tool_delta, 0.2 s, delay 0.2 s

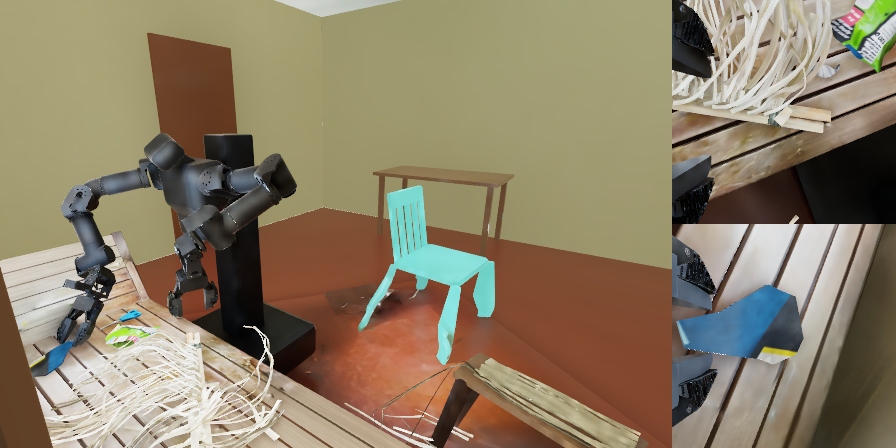R -949 759 1082, -20 71 -67, -97 -8 21, 40. L -450 586 992, -14 97 21, 84 0 55, 69. Camera 790, 0 28 96, 100 0 0

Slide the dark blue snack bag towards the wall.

R523472527508503505498 L500500500500500500501
